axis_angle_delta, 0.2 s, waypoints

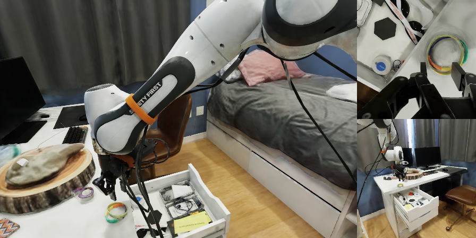R 519 444 69, -1 0 -100, -53 85 1, 39. Camera 1 466 531, 83 -38 -40, -43 -90 -2

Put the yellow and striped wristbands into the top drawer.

position: 0.3 0.0 -0.1; rotation: -0.25 -0.57 0.78 0.7; gripper: 3.9
